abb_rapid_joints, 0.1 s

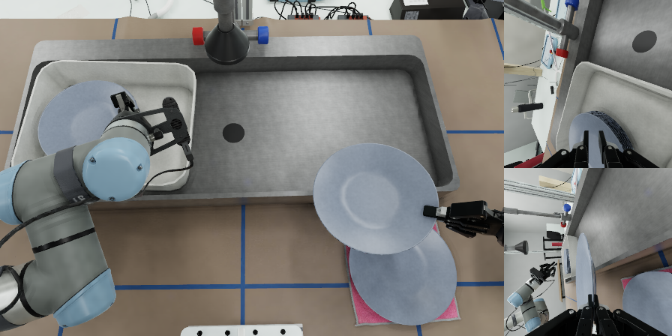R joints 32 -103 92 29 101 111, 332 -377 175, 31 86 -40, -19 -36 -91, 4. L joints -28 -120 -111 -83 -65 -1, 540 215 192, 66 21 -72, -67 -27 -70, 18. Camera 193 -13 801, 35 -2 -94, -2 -100 2
T_ROB_R: MoveAbsJ [31.8,-102.8,92.1,28.9,100.8,110.9], vmax, fine, tool0;
T_ROB_R: g_MoveTo 4.0;
T_ROB_L: MoveAbsJ [-28.5,-119.6,-110.8,-83.2,-65.3,-1.0], vmax, fine, tool0;
T_ROB_L: g_MoveTo 18.3;

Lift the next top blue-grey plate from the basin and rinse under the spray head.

T_ROB_R: MoveAbsJ [24.9,-108.9,85.2,43.0,100.7,103.1], vmax, fine, tool0;
T_ROB_R: g_MoveTo 0.5;
T_ROB_L: MoveAbsJ [-41.1,-116.6,-105.1,-86.5,-85.1,-3.6], vmax, fine, tool0;
